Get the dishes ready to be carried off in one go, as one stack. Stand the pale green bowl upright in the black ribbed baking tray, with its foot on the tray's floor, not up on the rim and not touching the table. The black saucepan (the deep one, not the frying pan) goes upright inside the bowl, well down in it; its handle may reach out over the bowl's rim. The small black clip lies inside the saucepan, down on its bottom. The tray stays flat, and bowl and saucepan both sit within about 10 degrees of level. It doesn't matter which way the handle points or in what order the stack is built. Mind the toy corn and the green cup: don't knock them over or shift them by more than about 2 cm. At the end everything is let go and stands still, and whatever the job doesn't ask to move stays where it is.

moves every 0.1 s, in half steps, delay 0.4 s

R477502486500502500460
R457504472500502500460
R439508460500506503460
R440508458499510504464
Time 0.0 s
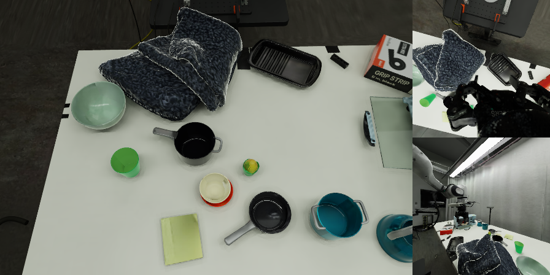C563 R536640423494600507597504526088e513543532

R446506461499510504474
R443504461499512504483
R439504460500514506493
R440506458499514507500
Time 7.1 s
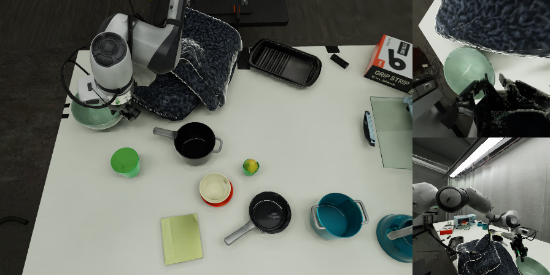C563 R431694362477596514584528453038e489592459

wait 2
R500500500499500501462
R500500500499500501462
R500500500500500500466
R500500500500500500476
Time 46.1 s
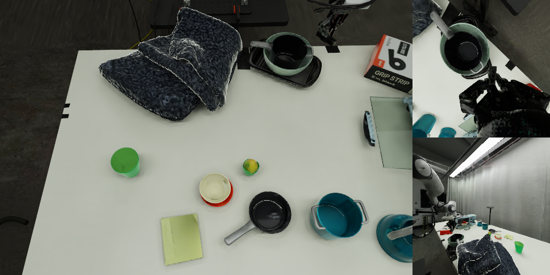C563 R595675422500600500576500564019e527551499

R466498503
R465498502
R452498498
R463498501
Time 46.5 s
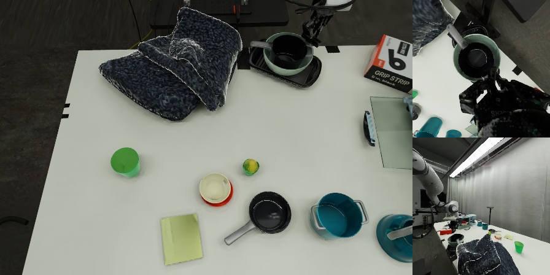C563 R583676421500600500576500564019e524549504

R477498503
R479500502
R480502500
R487506502
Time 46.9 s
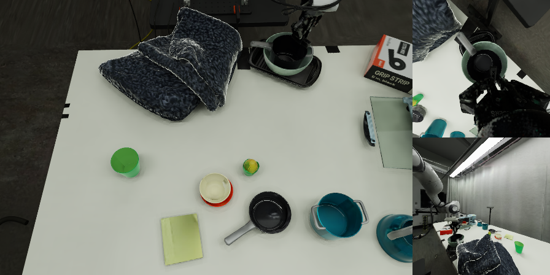C563 R576676421500600500576500564019e522547506

R487506502
R487504502
R486504500
R492502500
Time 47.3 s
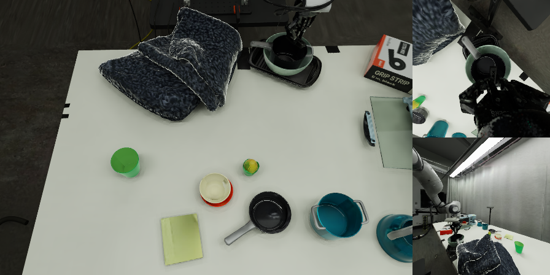C563 R572676421500600500576500565019e521547507

R496498501
hold
R500498503
hold
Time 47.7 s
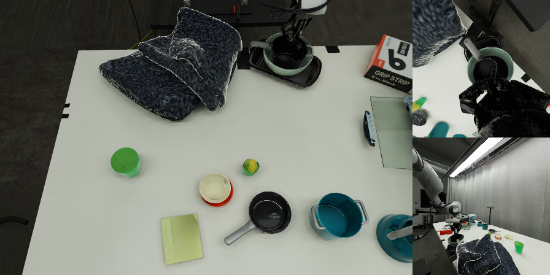C563 R569678420500600500576500565019e521547507

hold
hold
hold
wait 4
R500526500
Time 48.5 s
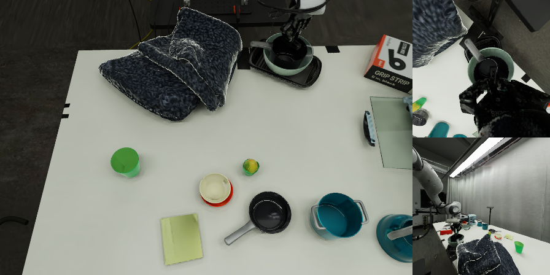C563 R569678420500600500576500565019e521547507

R500552500
R501568499
R500554494
R499536496
R500528497
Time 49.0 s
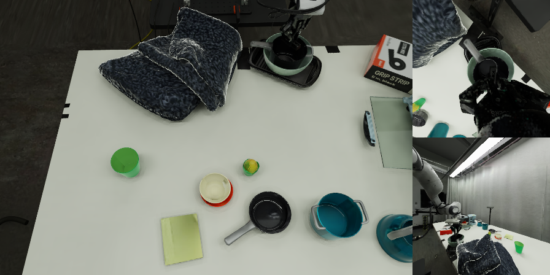C563 R569680421500600500576499565019e521547506

R501526499
R500522497
R499516496
R500516497
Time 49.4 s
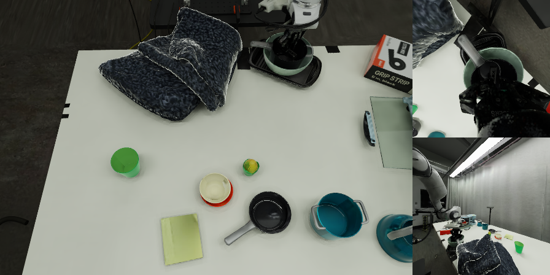C563 R569690421501600500576499565019e521550499

R500518497
R500518497
R500516497
R500508497
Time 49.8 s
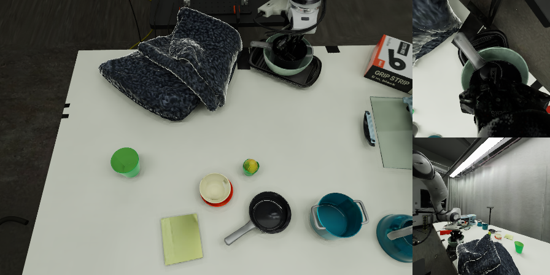C563 R569694421501600500576499565019e522551496

R500504497
hold
hold
hold
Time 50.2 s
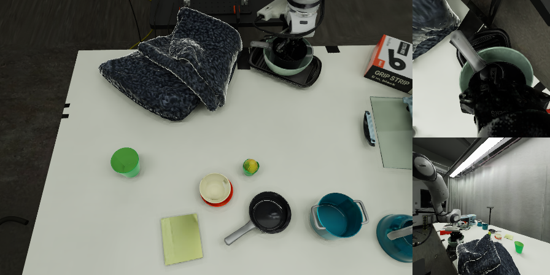C563 R569697421501600500576499565019e522553494

R501502499500500503514
R501502499501500501509
R501500499500500500509
hold
hold
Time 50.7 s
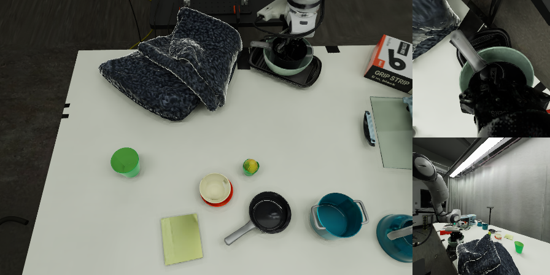C563 R569697421500600500576500565019e522553493

hold
hold
hold
hold
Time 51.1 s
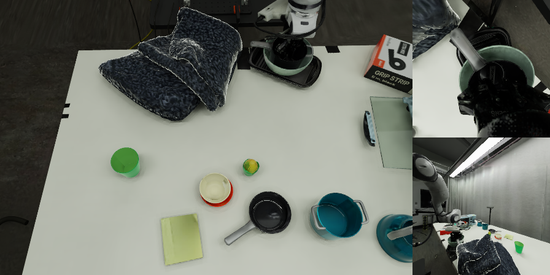C563 R569697420500600500576500565028e522553493

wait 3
R500482500
R500464500
R500434503
R499418504
R500408503
R500408503
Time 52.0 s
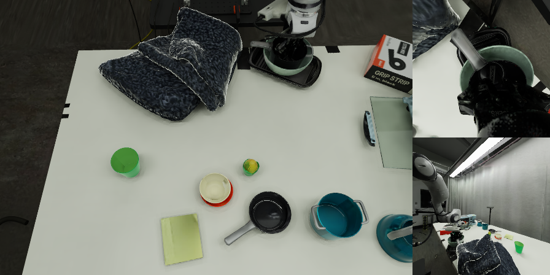C563 R569696420500600500576500565028e522552495

R501426501
R499442501
R500474500
R500494500
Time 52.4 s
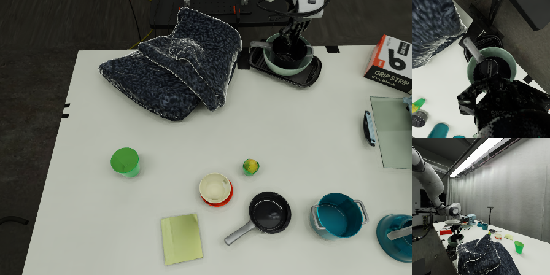C563 R569678420500600499576500565028e521547507

R501504501
hold
hold
hold
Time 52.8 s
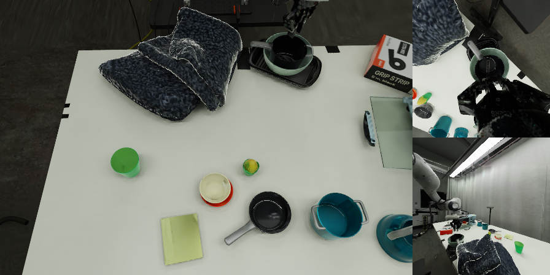C563 R569668420500600500576500565028e520545514

hold
hold
hold
hold
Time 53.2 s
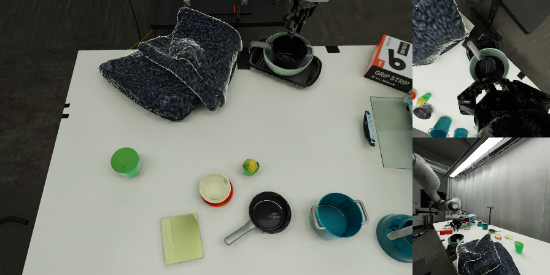C563 R569669421500600500576500565028e520545513

hold
hold
hold
hold
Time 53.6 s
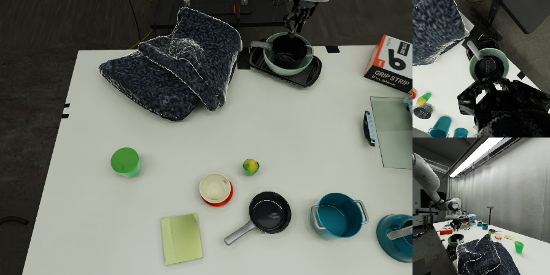C563 R569669421500600500576500565028e520545513

hold
hold
hold
hold
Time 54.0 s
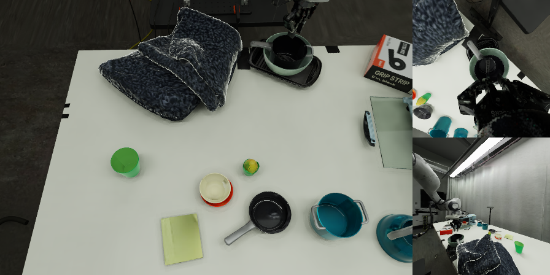C563 R569669421500600500576500565028e520545513

done
